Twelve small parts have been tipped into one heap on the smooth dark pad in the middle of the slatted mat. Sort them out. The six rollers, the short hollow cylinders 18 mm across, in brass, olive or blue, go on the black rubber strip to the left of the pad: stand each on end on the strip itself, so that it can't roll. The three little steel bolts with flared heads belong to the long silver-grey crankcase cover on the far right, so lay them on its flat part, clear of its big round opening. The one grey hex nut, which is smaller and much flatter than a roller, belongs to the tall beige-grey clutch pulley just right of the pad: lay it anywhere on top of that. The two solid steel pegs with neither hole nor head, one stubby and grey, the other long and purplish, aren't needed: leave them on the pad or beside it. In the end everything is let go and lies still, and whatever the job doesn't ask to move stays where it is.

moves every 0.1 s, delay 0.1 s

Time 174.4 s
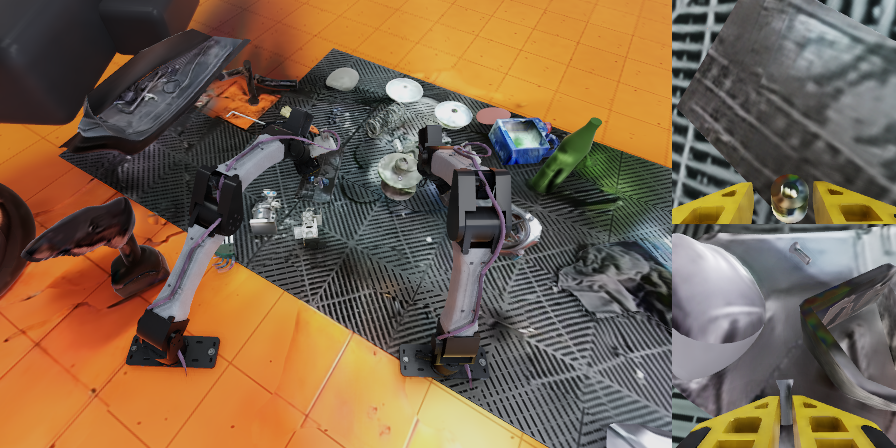C558 R588702414560571535542510410006 L481711440529584546543532415029

R498520497496500500495 L498503500
R498514497497499500495
R498506499
hold
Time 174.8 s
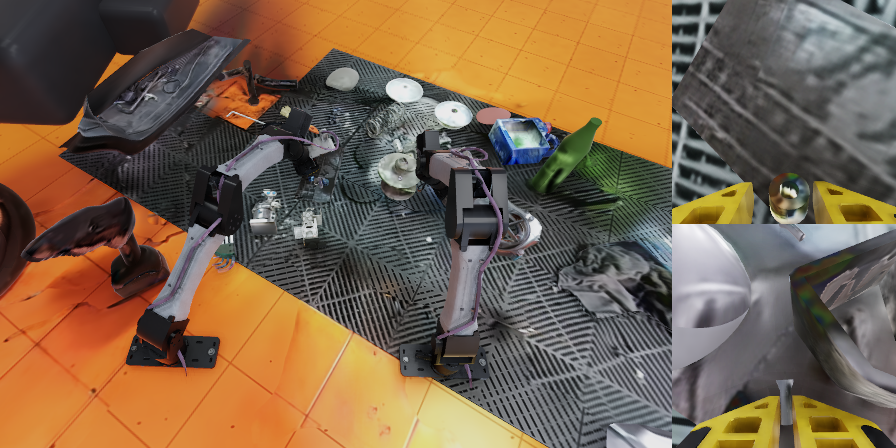C558 R588707413561573532542506409006 L481712440530584545543530415029

R499499501
hold
hold
hold
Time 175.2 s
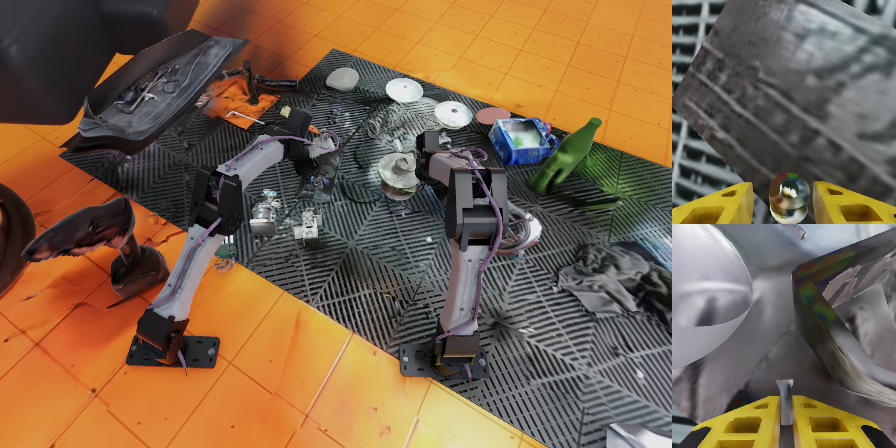C558 R588707413560572533542506409006 L481712440530584545543530415029

hold
R499500500499500500514 L501499500501500501483
R499500500499500500509 L501499500501500501483
R499500500499500500506 L500499500501500501491
R500499499 L500500500500500501495
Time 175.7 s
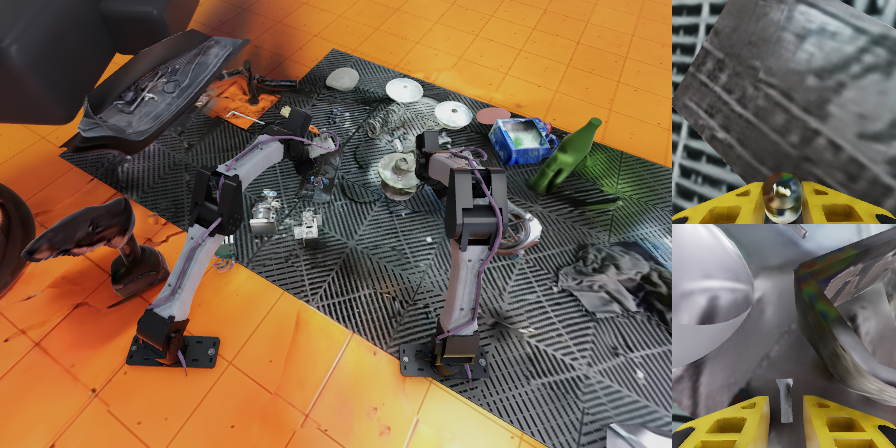C558 R588707413560572533542506409015 L481712440530584545543530415017

R497491497 L502485497500500500495
R493482495 L503470493500500500495
R490472494 L501466493501498499505
R488462495 L498465494501496498500
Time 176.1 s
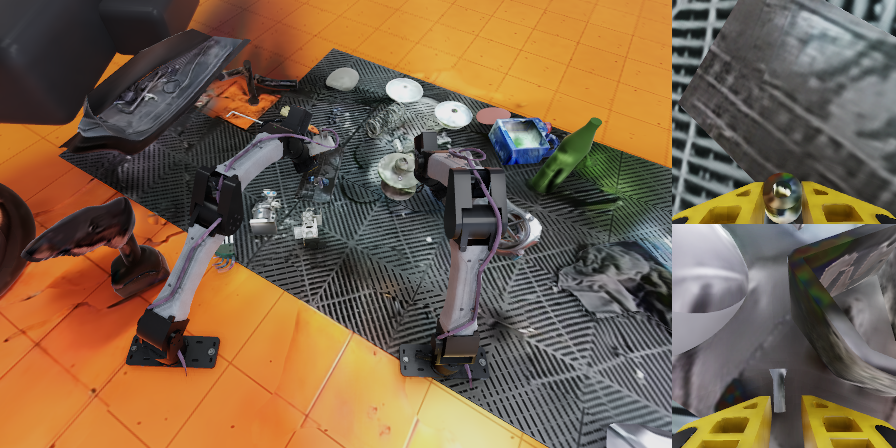C558 R586708412560574531543503410014 L481710440530584545543530415017

R497448499504502500500 L494462495502494496500
R506437502506503499500 L490456496503492494500
R510444502506503499500 L491458498504493494500
R508460499504502499500 L486455502506491491500
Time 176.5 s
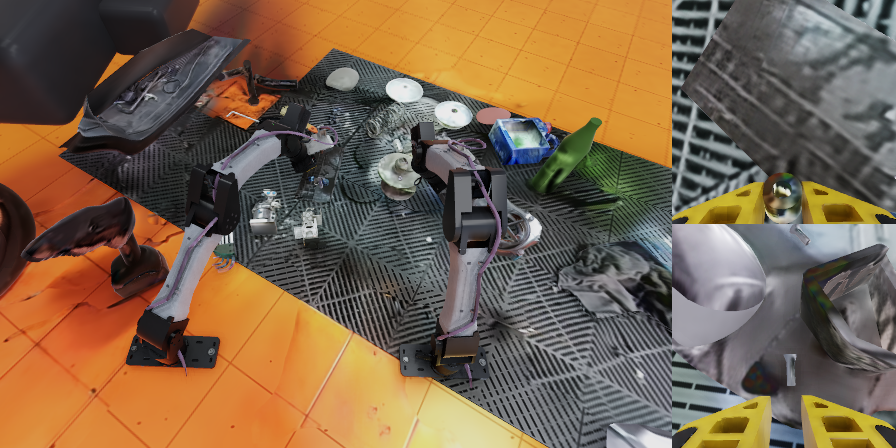C558 R584698413560574532544503410014 L479706437529586543546527415017

R507477495 L478455504507488489500
R507485495 L465457504507485487500
R506485497502502500500 L459454508509483485500
R507484498503502500500 L469456510510486486500
